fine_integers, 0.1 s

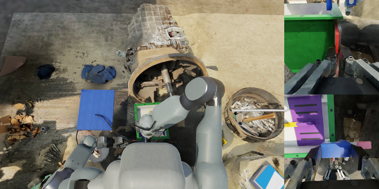R 272 -1 247, -1 0 -100, -99 -11 1, 52. L 270 75 129, 10 -95 -28, -99 -11 0, 8. Camera 7 17 1583, 38 1 -93, 2 -100 -1
27200,-60,24715,23393,-20877,-190,5200,27039,7468,12920,15078,-13530,11245,783

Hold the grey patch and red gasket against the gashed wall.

27346,47,24052,23406,-20908,-190,1141,27024,7455,12895,15081,-13525,11242,0
